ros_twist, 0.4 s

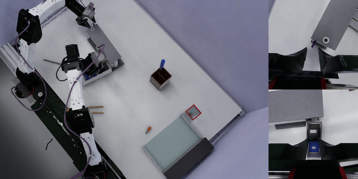R 324 102 96, 66 -13 -74, -20 -98 -1, 36. L 467 319 85, 28 -74 -61, -93 -36 2, 42. Camera 199 -348 1356, 15 18 -97, 75 -66 0

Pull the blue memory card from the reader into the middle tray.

right_twist: {linear: {x: 0.001, y: 0.002, z: -0.020}, angular: {x: -0.01, y: -0.02, z: 0.00}}
right_gripper: {position: 0.023}
left_twist: {linear: {x: -0.002, y: -0.006, z: -0.002}, angular: {x: -0.01, y: 0.00, z: 0.00}}
left_gripper: {position: 0.043}
